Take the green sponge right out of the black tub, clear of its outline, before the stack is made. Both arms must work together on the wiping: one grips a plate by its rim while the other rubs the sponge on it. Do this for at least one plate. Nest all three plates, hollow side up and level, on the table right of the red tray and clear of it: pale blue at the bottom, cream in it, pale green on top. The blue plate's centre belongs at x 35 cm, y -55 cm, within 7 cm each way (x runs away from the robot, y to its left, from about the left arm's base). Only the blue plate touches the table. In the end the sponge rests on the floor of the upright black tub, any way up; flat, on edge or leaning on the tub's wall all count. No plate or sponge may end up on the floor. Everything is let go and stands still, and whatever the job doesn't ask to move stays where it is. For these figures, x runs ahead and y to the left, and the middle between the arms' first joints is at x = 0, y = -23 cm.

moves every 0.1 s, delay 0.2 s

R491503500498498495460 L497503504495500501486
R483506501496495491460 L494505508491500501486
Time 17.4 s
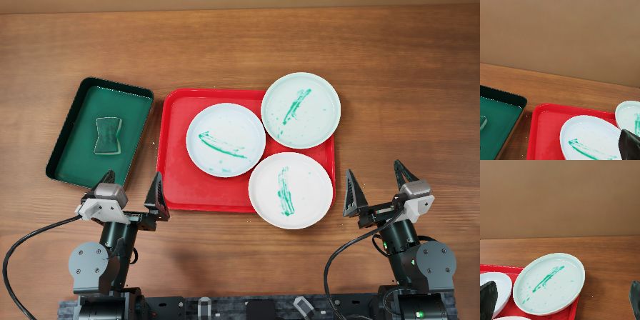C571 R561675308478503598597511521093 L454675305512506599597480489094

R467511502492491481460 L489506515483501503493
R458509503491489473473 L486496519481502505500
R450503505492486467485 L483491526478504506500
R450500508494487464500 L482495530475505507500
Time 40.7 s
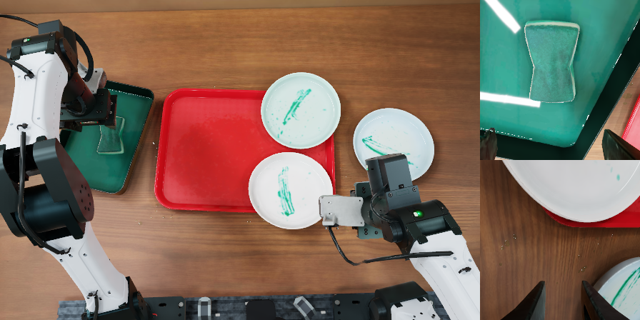C571 R553702296492594533493467594026 L426694339501600497600499504071

R444487482499513507500 L498486498504500501500
R451487484499513506500 L499486498504500501500
R464487491501512506500 L499486498504500501500
R472488495501510505500 L499486498504500501500
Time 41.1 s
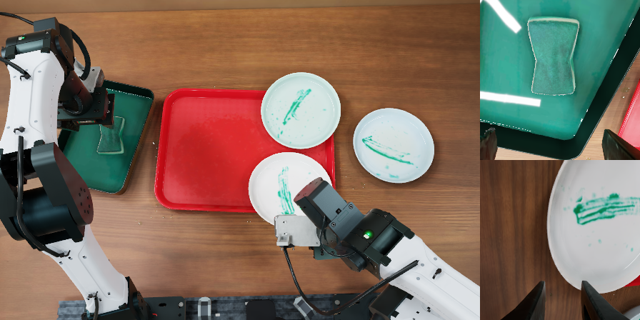C571 R534700287489595529496471596026 L426693339501600497600499504071

R485490500502508503500 L499488498503500501500
R491491502502506502500 L499494498
R495493504502504502500 L500501498
R495493504502503502500 L500503498
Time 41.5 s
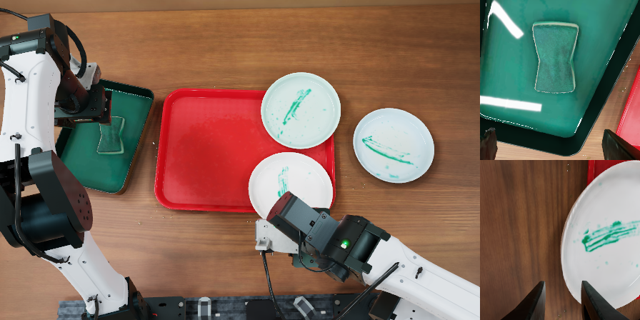C571 R528699285488595528503472596026 L425689339500600502600500504071

R495493504502502501500 L500503498
R495493504503501501500 L500503498
R496495503 L500503498
R498497502 L500503498
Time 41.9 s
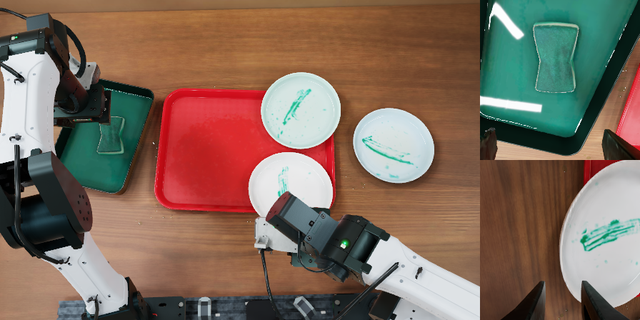C571 R527698285488595529505471596026 L425689339500600502600500504071

R499498502 L500503498
L500502498
L500502499
hold
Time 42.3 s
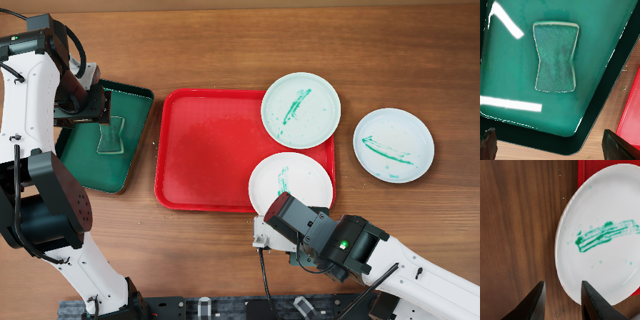C571 R527697286488594531505470595026 L425689338500600501600500504071

hold
R501509501498500498500
R502517502496501495500
R503528504494501491500
R504534504492502489500
R505531504493502490500
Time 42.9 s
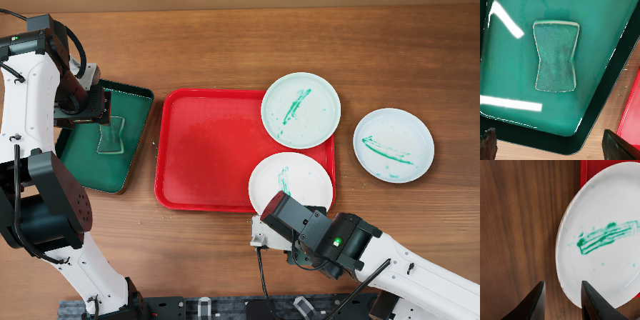C571 R526701286492596528504472596026 L425689338500600501600500504071

R506525505495502492500
R505518505496502495500
R505516505497501495500
R504511504498501497500
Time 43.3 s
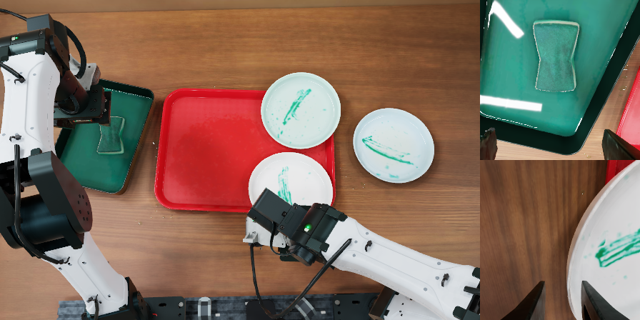C571 R527710287502598521503479598026 L425689338500600501600500504071

R503506504
R503502504
R503501503
R503501503
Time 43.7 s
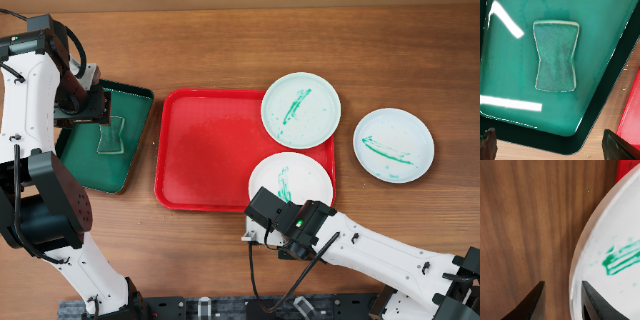C571 R527713287505598520503480598026 L425689338500600501600500504071

R503501503
R502501502
R501501501
hold
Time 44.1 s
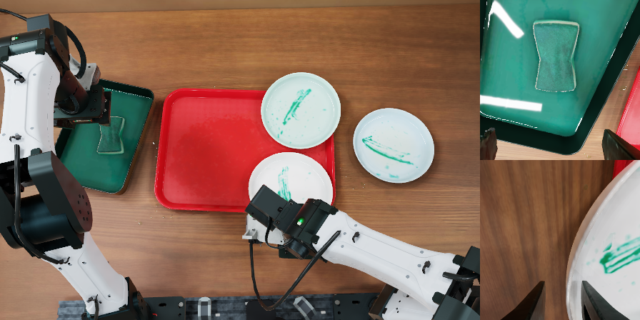C571 R528713288505598520504480598026 L425689338500600501600500504071

hold
hold
hold
R500501500500500500473
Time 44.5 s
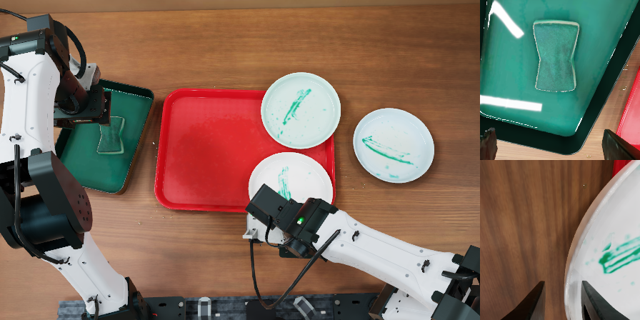C571 R528713288505598520503480598026 L425689338500600501600500504071

R500501500500500500473
R501500499499500500493
R501501498
hold
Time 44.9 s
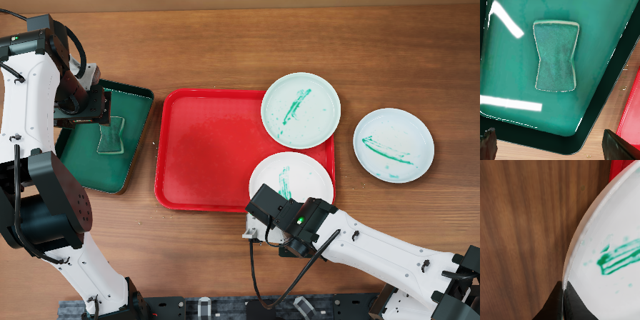C571 R527713288505598520503480598003 L425689338500600501600500504071

R501501498
R501501498
hold
R501491499502500502498
R501481500504500505498
R509472505507500508498
R516466511509500510498
R537478518508500506498
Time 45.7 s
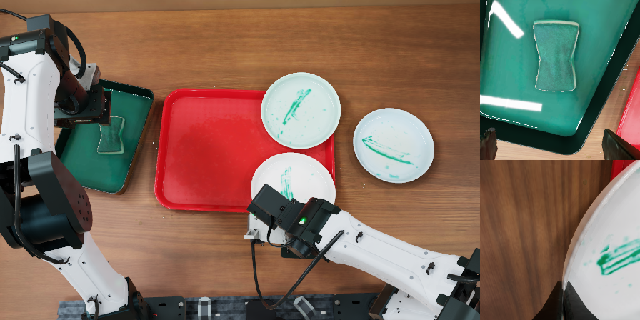C571 R529709288502598521504479598003 L425689338500600501600500504071

R553494520506498500498
R565506521504496496498
R565507523504493495498
R564506525505491496498
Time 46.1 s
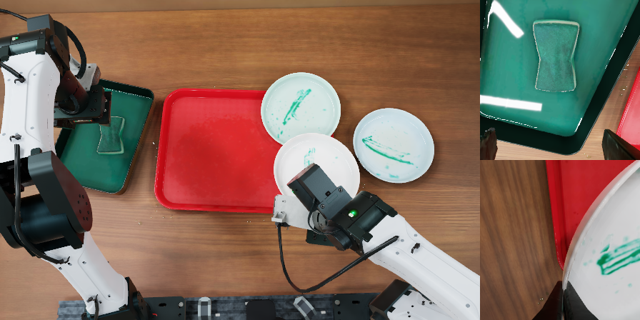C571 R545704297500596529513472595003 L425689338500600501600500504071

R563506525505489495498
R561506523504487496498
R558507522502487496498
R548508519500487497498
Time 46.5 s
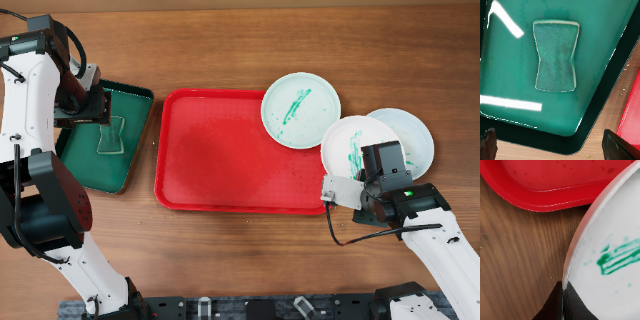C571 R569705307505594534515465593003 L425689338500600501600500504071

R539503521501487499498
R526496522504489500498
R518493520505491500498
R506494513504492500498
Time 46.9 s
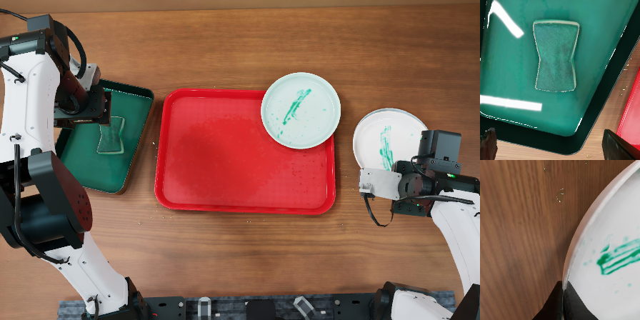C571 R586709312505595531510469594003 L425689338500600501600500504071

R501494511504494500498
R498493509504496501498
R499493509504498501498
R499493508504499501498
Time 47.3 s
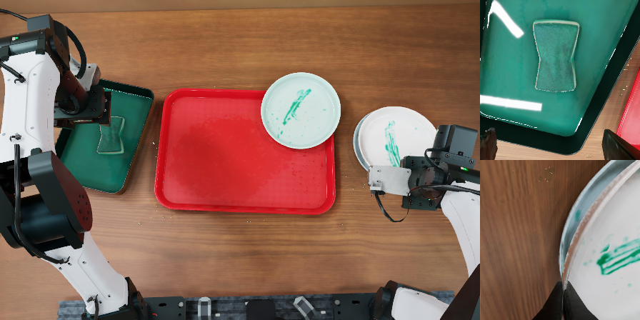C571 R588709313504595531505468595003 L425689338500600501600500504071

R499494508504499500498
R499495507503499500498
R499496504
R499497502
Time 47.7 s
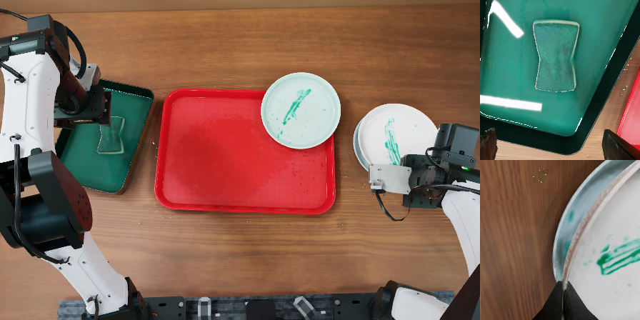C571 R588709314503594534504466594003 L425689338500600501600500504071

R499498501
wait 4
R500509501503500499498
R500518501504501499498
R498527495
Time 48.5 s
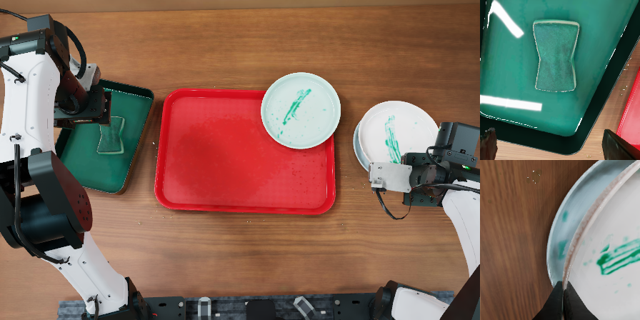C571 R588707316504593537504463593003 L425689338500600501600500504071

R496533485495501502498
R496528485494501502498
R496521485494501502498
R496516487495501502498
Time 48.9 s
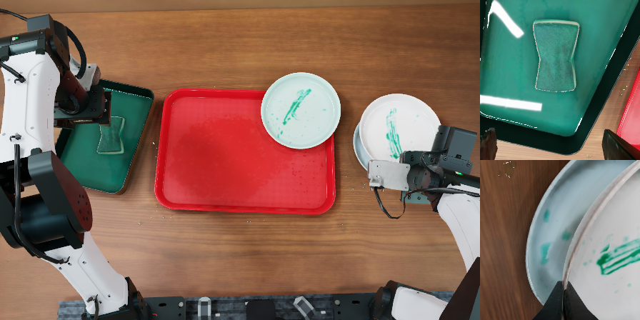C571 R589712318505591542503458591003 L425689338500600501600500504071

R497514488495501501498
R497514488495501501498
R497514488495501502498
R498512490496501501498
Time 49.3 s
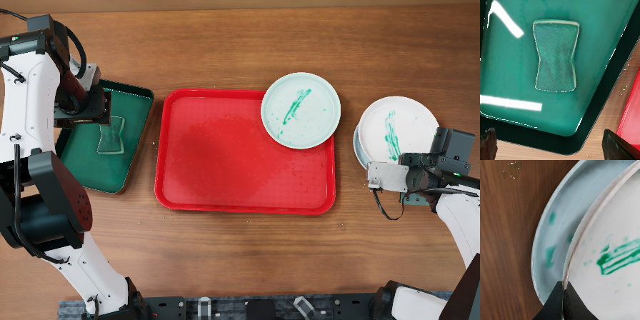C571 R588713318505591541503459591003 L425689338500600501600500504071

R499507494
R499503497
hold
hold
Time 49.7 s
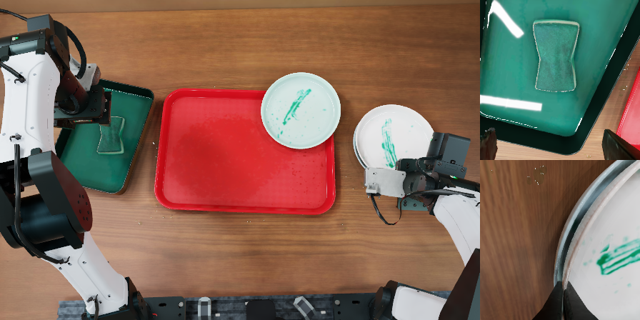C571 R588716315504592538504462592003 L425689338500600501600500504071

hold
hold
R501500500500500500525
R501500500500500500525
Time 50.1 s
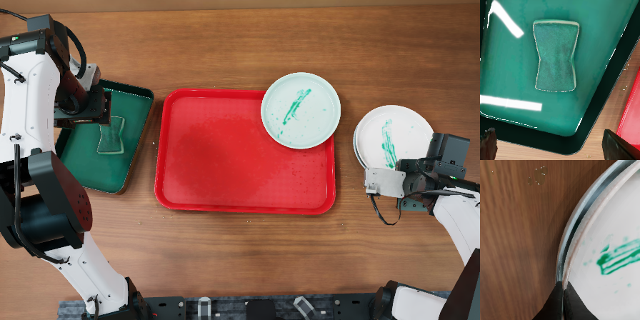C571 R588716315504592538505462592003 L425689338500600501600500504071

R500500500500500500516
hold
hold
hold
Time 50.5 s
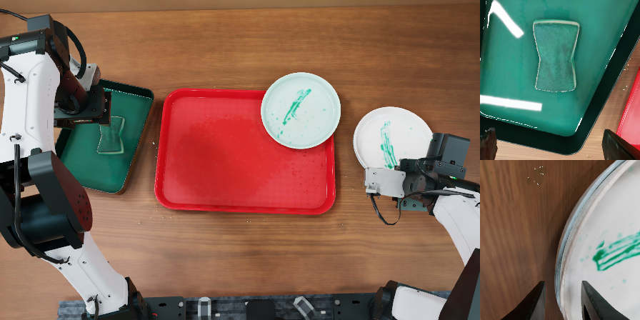C571 R588716315504592538505462592026 L425689338500600501600500504071

R500489498502500499500
R500478496505500498500
R495470497508500497500
R490468500510500497500
R469481504506500497500
R452491509504500498500
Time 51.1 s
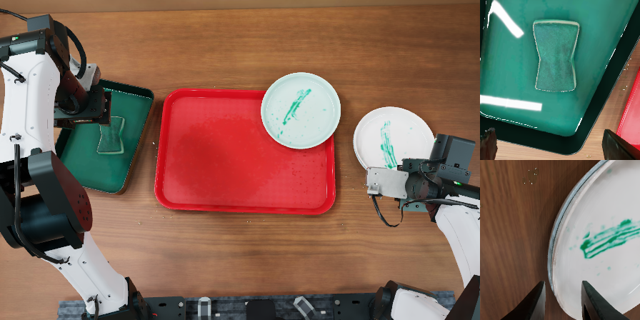C571 R586708315506589545503455589026 L425689338500600501600500504071

R437498514502502498500
R434499518503506497500
R432498522504509497500
R433491529507510497500
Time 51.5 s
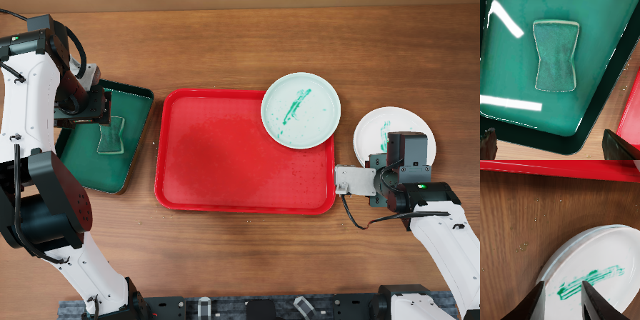C571 R564708317503589546493455589026 L425689338500600501600500504071

R441488530508511498500
R448490528508510498500
R463492522507509499500
R474493516505507499500
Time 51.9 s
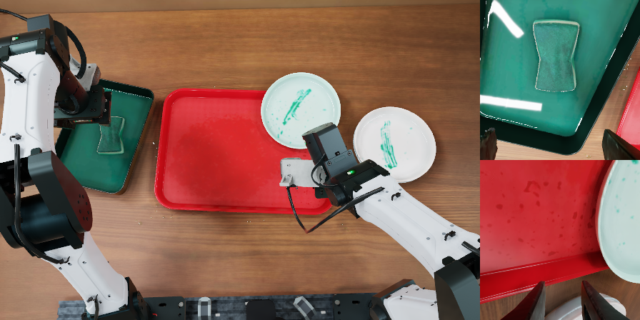C571 R541708324507587548493452587026 L425689338500600501600500504071

R488493511504506499500
R494492509504504499500
R498492507503503499500
R498493507503502500500
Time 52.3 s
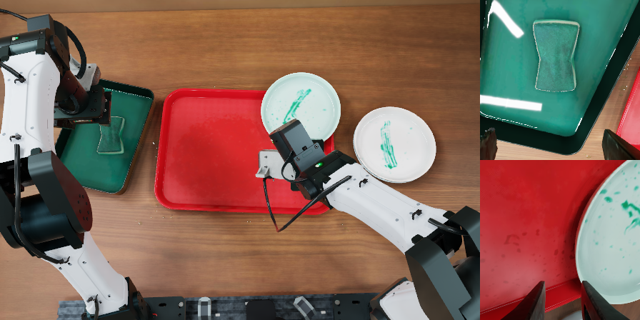C571 R535708326510586550497450586026 L425689338500600501600500504071

R497493507
R497493506
R497494505
R498497503
